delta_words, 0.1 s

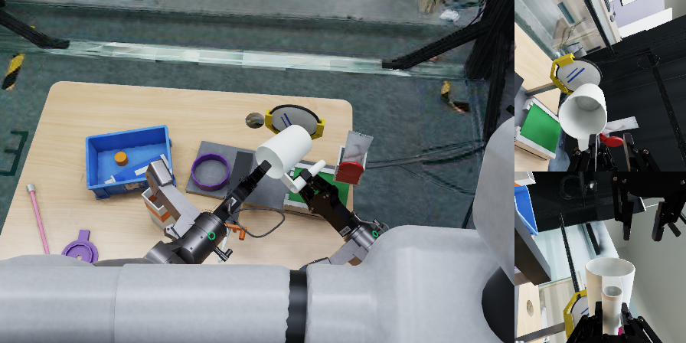R 89 917 505, -67 -24 70, 32 -95 -3, 20. L 6 848 478, 57 18 80, 35 -93 -4, 32. Camera 1115, 0 87 49, 100 0 0

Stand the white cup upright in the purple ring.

R left 1 up 2 away 1 tipaway 0 close 20 L right 0 tipaway 0 close 1
